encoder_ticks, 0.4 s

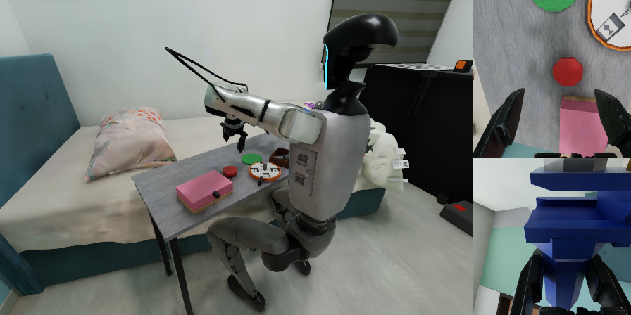R joints -34 -10 -23 13 111 34 -5, 423 -129 301, 88 30 38, 25 37 -89, 40. L joints -98 57 -85 -11 -48 55 -39, 308 92 218, 22 -10 -97, -97 -4 -22, 79. Camera -272 501 563, 70 -51 -49, -59 -81 0
1666,1935,1790,2190,3311,2433,1986,40,935,2694,1078,1918,1501,2670,1603,79

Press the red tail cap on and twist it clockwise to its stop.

1563,1884,1715,2408,3242,2585,2126,0,967,2640,1048,1995,1510,2665,1581,79
